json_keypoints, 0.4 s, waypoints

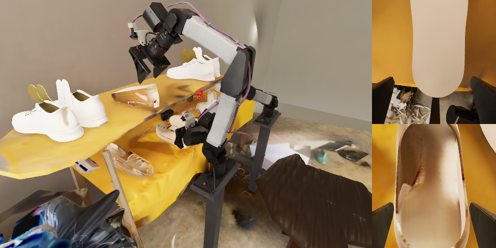R 288 156 37, 94 -19 -29, -19 -98 2, 86. L 307 341 405, 71 10 -69, 12 -99 -1, 87. Camera -270 870 615, 53 -71 -47, -80 -60 0
{"right": {"points": [175.9, 178.9, 72.0, 298.5, 208.3, 35.5, 278.3, 104.1, 38.0]}, "left": {"points": [220.9, 329.9, 488.3, 313.0, 288.4, 404.4, 300.0, 394.4, 405.6]}}

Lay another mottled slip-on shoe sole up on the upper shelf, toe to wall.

{"right": {"points": [179.8, 174.1, 77.8, 303.5, 203.5, 44.7, 283.1, 98.6, 47.9]}, "left": {"points": [221.0, 329.7, 488.3, 313.1, 288.1, 404.3, 300.0, 394.3, 405.6]}}
